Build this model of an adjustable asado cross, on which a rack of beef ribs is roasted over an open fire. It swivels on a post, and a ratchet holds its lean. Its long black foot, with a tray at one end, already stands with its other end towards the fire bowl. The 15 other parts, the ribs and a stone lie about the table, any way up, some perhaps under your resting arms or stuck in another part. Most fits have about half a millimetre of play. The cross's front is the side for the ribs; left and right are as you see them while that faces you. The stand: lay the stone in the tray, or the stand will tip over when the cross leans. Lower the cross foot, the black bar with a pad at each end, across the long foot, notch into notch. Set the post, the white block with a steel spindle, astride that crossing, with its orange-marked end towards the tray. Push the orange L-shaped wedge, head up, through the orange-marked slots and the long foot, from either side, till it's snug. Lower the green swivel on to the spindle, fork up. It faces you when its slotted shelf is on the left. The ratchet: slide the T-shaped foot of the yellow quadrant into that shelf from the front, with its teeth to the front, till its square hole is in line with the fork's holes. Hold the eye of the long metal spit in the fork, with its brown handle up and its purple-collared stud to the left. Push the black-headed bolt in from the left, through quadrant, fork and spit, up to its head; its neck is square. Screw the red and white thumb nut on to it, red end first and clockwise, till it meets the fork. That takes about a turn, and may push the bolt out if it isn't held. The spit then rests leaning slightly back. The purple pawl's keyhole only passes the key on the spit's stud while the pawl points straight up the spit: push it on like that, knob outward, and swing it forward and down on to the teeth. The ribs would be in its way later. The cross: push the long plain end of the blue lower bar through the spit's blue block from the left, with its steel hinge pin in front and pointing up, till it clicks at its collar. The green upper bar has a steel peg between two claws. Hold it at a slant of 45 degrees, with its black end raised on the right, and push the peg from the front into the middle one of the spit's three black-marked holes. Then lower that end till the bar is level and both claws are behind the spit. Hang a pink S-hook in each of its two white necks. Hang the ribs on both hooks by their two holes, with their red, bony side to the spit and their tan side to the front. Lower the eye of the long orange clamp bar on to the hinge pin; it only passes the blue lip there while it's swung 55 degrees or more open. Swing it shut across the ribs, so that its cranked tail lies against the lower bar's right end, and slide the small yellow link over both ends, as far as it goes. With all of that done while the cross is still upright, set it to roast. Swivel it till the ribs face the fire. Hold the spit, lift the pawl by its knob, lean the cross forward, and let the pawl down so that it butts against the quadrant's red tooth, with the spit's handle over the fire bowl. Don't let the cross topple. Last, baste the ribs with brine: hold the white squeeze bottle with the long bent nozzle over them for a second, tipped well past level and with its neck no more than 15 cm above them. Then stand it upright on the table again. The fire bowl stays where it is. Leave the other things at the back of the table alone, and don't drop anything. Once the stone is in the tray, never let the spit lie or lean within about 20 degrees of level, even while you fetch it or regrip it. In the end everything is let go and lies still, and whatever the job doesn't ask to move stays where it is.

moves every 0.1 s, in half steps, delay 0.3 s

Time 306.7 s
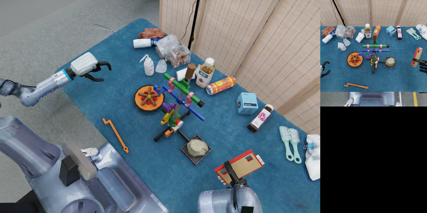C563 R555648269516540590560569459079e513551205 L437672377565576499563446556051e344612337

R448490561520526514490
R464498537511512508490
R464500537511512508490
R460500547517522508490
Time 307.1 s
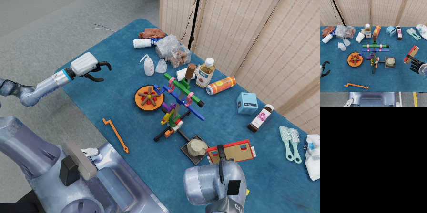C563 R548644281534529589542580458079e514552209 L437672377565576499563446556051e344612337

R458502543513512507490e499498533
R457504542511510506490e499500535
R455506549517520508490
R454506547514510505490
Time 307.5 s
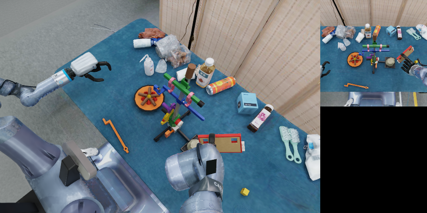C563 R541644289545522587531587462079e515553215 L437672377565576499563446556051e344612337

R452506546514510505490
R450508552517518505490
R451510547514512505490
R451510547513512504490
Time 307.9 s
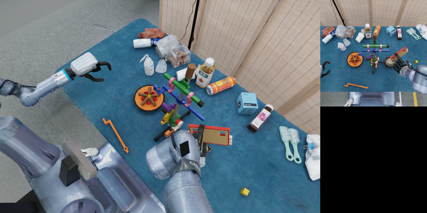C563 R534645296556515582522592468079e515554223 L437672377565576499563446556051e344612337

R454508544514516505490
R451506547514510505490
R473504527507506501490
R479504521506504500490
